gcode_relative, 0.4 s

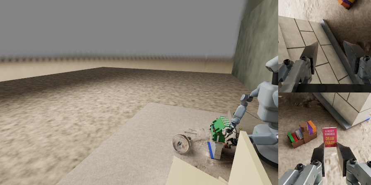R 304 -191 92, 37 71 -60, 92 -36 15, 20. L 303 34 149, 42 -61 -67, -64 33 -70, 40. Camera 602 1836 1219, 44 -86 -28, -89 -45 0

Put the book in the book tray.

T1 G91 G1 X0.2 Y0.0 Z0.1 A0.0 B0.0 C0.0 S0.0
T2 G91 G1 X5.3 Y-35.9 Z1.9 A7.1 B-10.3 C-11.1 S39.5
